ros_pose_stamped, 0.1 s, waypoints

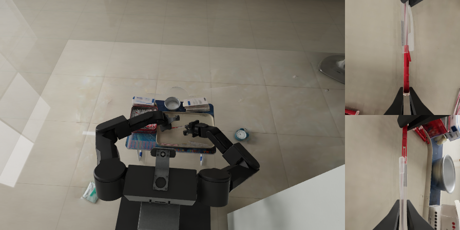R 470 -109 53, 46 65 -60, 68 17 71, 8. L 450 2 54, 9 -38 -92, -97 -23 0, 7. Camera -180 -43 1248, 52 2 -85, 7 -100 1
right_pose: {position: {x: 0.4699, y: -0.1093, z: 0.0534}, orientation: {x: 0.465, y: 0.764, z: 0.446, w: 0.032}}
right_gripper: {position: 0.0083}
left_pose: {position: {x: 0.4502, y: 0.0023, z: 0.0535}, orientation: {x: 0.769, y: -0.607, z: 0.157, w: 0.125}}
left_gripper: {position: 0.0070}

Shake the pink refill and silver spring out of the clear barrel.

right_pose: {position: {x: 0.4738, y: -0.1212, z: 0.0530}, orientation: {x: 0.467, y: 0.766, z: 0.441, w: 0.034}}
right_gripper: {position: 0.0023}
left_pose: {position: {x: 0.4501, y: 0.0023, z: 0.0535}, orientation: {x: 0.771, y: -0.605, z: 0.157, w: 0.124}}
left_gripper: {position: 0.0017}
